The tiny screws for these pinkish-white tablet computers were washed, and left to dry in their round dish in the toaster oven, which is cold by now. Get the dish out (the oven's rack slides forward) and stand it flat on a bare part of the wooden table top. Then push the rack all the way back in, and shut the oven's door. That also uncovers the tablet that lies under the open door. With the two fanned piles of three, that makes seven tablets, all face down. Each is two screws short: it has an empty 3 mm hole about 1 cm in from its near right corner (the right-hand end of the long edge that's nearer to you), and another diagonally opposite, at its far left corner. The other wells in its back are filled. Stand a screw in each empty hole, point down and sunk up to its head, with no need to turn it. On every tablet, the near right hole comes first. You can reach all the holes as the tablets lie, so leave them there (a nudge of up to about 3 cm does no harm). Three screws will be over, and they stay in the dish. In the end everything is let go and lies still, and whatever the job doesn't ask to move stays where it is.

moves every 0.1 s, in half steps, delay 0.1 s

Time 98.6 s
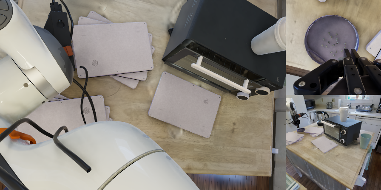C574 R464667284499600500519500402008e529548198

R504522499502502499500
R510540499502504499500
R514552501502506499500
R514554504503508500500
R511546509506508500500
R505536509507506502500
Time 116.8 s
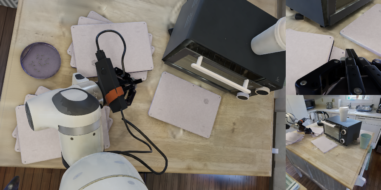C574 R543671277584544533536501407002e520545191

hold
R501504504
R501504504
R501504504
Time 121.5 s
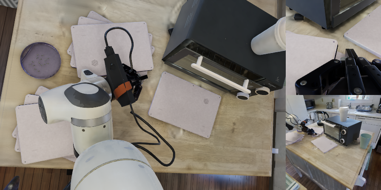C574 R549674281584544533537501407002e521548194

hold
hold
R501500502
R501502502
hold
hold
hold
R498502501
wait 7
R498502501
R500504500
R500502500
hold
hold
hold
hold
R500502500
R497502500
R498502501
R500502500
hold
hold
R497502500
hold
hold
hold
R497502500500500500514
R497502500500500500512
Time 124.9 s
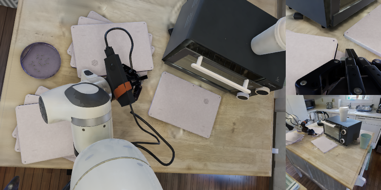C574 R549675281584544533536501407003e521549194

R497500500500500500510
hold
R502496496
R502494496
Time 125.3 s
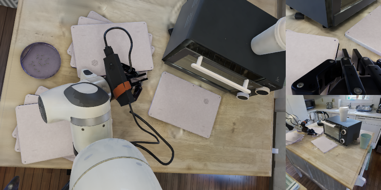C574 R548675281584544534537501407014e521548194

R495482494494500508500
R487470490493500516500
R474460485486500530500
R463452479480500544500
R466446466476502549500
R466442461475502553500
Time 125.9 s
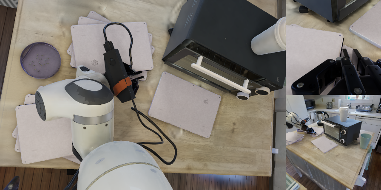C574 R543673283577555532537502407014e525545193

R482452460480502538500
R494466463485500523500
R501480465491500511500
R501492465492500507500
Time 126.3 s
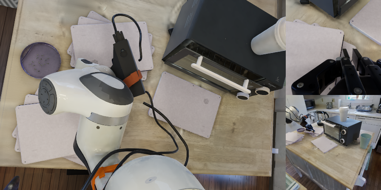C574 R540668282566569528536503407014e532537188

R500496469491500505500
R502492472494500505500
R504488480495500504500
R505486488
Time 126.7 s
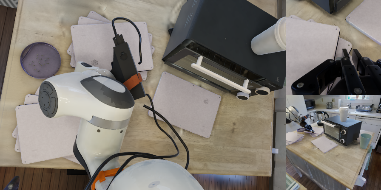C574 R540668279565571526536501407014e532536187

R503490492
R502496496
hold
R498504501
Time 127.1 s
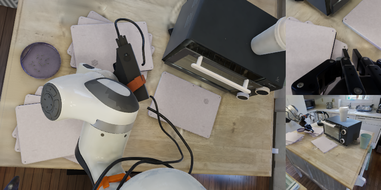C574 R540666277565572526536501407014e534534185

R498506504
R498504504
R500504506
R500504506
R500504506
R500504506
R500504506
R474496507498502507494
R450488509498504513494
R423486511496504520500
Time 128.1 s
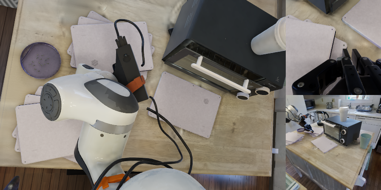C574 R540667277564572525536501407012e534534185

R408488513495504525500
R403490512494504526500
R431494512496502520500
R431496512496504520500
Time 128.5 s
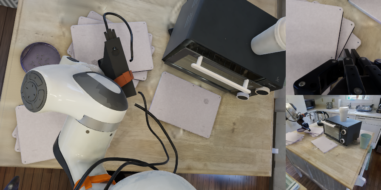C574 R525665278554581522533503406008e533534184

R425500511494504521500
R413504512492504525500
R428504511493504519500
R427504513493504519500
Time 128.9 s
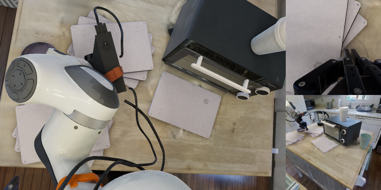C574 R514665279545587518530504405008e533535185

R421506512493504522500
R408506513492504525500
R428504511494504518500
R425504511493504519500
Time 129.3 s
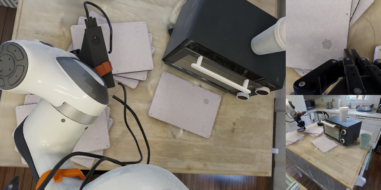C574 R504665279536592515528505404008e532536187

R420506511491504521500
R407506511491504523500
R425506511493504519500
R423506511493504519500
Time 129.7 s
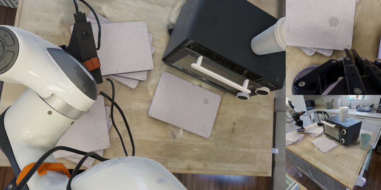C574 R490664280525596511524504403008e531538189

R418508512491504521500
R410506511491504523500
R425506511493504519500
R433510510493502516500
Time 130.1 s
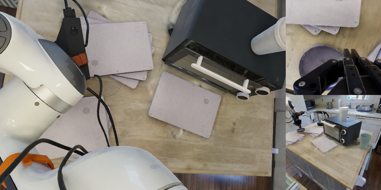C574 R479664281514599507521504402008e531541192

R441514508493502514500
R446514507493502514500
R450514506493502511500
R458512507495500510500
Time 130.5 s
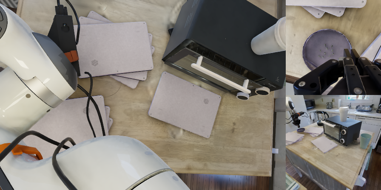C574 R471665282507600504518503402008e530544195

R464512504495500507500
R470510502495500507500
R472510501495500507500
R474508501497500505500
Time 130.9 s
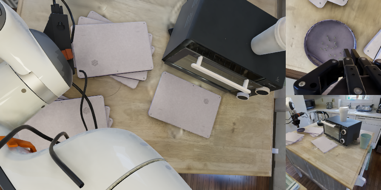C574 R466666283503600502517502401008e529546196

R474508501497498505500
R479508500
R483506499
R489506499
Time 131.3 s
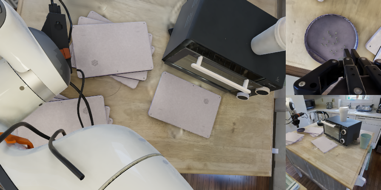C574 R464667283500600501517501401008e529547197

R490504498
R492504499
R492504497
R493504498
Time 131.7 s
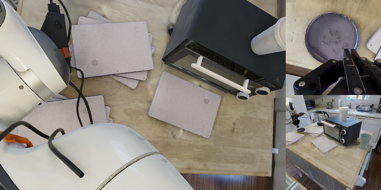C574 R463667283500600501517501401008e529548198

R496504498
hold
hold
hold
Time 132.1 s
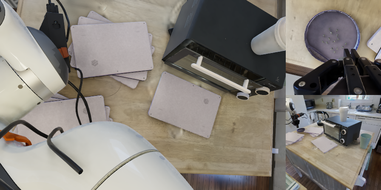C574 R462667283499600501518501402008e529549198

R502498496
R502498496
R502498496
R502498496
R502498496
R503498497
R503498497
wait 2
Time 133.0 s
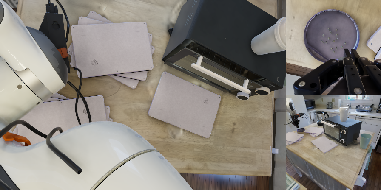C574 R462668283500600500518501402008e528549198

R507520499500504500500
R511538501500506500500
R514552501502508499500
R514558501503510500500
R508550503504508502500
R503544503504506502500
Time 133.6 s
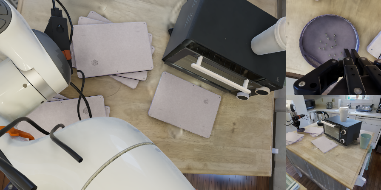C574 R464673283501600499516499401008e528551200

R501536504506506500500
R500530506507504502500
R498526507507504502500
R498524507507504502500
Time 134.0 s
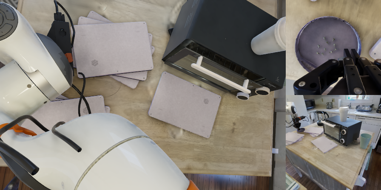C574 R465677282500600498515498401008e528552201

R500522506507504502500
R498520507506504500500
R500518506506502500500
R499516508507502499500
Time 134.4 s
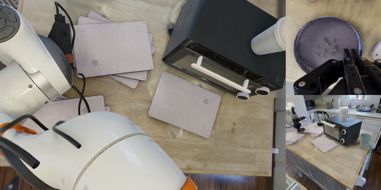C574 R464678282500600498514498401008e528553201

R499514508508502501500
R499514508508502501500
R499514508508502501500
R501514507506502500500
